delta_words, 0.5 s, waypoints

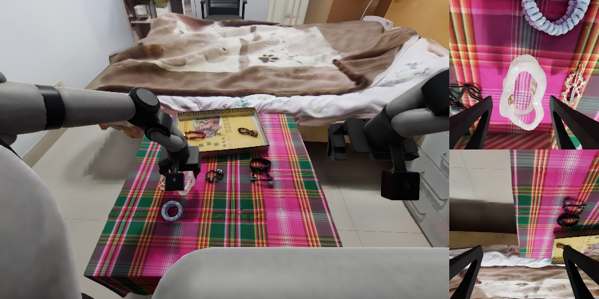R 263 312 284, 1 95 32, -100 1 2, 89. L -122 483 363, 1 100 0, -100 1 -5, 63. Base. Camera 528, 0 72 70, 100 1 0

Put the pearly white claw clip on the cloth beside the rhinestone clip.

L left 3 up 62 tipaway 0 open 1 B500500500
